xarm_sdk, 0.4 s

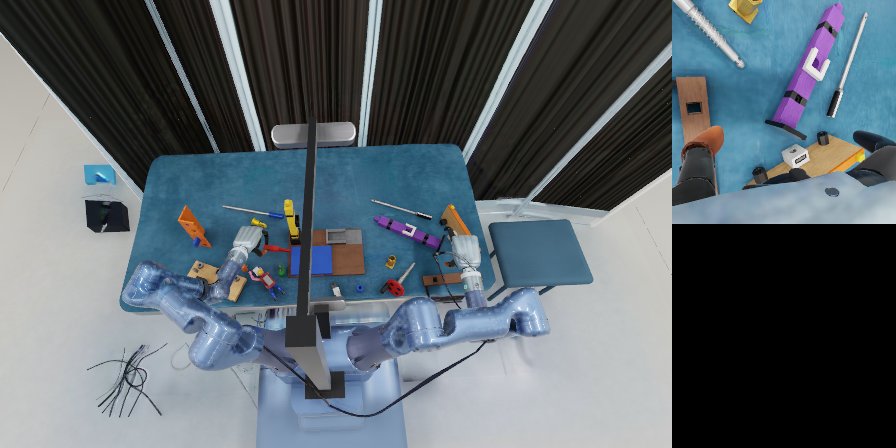R 322 -418 174, 46 28 -84, 88 1 48, 102, tips -1 74 136, -7 164 134, -13 79 74, -29 85 66, -47 88 59. L 392 209 90, -6 -49 -87, 99 -17 3, 15, tips -3 104 109, 14 121 132, 23 76 91, 36 82 76, 55 87 71. Camera -157 -29 1265, 47 -2 -88, -5 -100 -1
right.set_servo_cartesian([322.1, -417.5, 174.2, 150.3, -14.1, 98.3])
right.set_gripper_position(850)
right.move_thumb(-0.6, 73.7, 136.0)
right.move_index(-7.2, 164.4, 134.0)
right.move_middle(-12.8, 78.6, 73.8)
right.move_ring(-28.9, 84.6, 65.8)
right.move_little(-46.6, 87.6, 58.8)
left.set_servo_cartesian([392.1, 209.0, 90.0, 178.2, 29.7, 79.4])
left.set_gripper_position(120)
left.move_thumb(-3.0, 103.8, 108.6)
left.move_index(14.3, 121.0, 132.2)
left.move_middle(22.8, 75.7, 91.4)
left.move_ring(36.4, 81.6, 75.5)
left.move_little(54.8, 87.4, 71.4)

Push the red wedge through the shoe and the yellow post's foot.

left.set_servo_cartesian([434.2, 234.2, 61.9, 178.7, 29.3, 84.3])
left.set_gripper_position(0)
left.move_thumb(-3.0, 103.8, 108.7)
